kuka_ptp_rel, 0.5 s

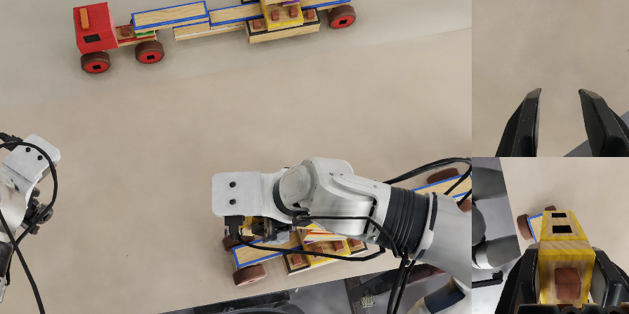R joints -131 -63 92 -17 88 60 37, 230 -28 187, 2 33 -94, 100 -8 -1, 31. L joints -107 81 -98 12 -44 60 -64, 288 282 123, 13 -11 -99, -65 -76 0, 30. Camera 70 17 929, 31 -3 -95, -10 -100 0

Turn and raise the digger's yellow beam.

R: PTP_REL {A1 4.62, A2 -18.07, A3 -1.96, A4 -3.08, A5 -2.89, A6 -13.01, A7 8.99}
R: GRIP(0.0)
L: GRIP(29.3)
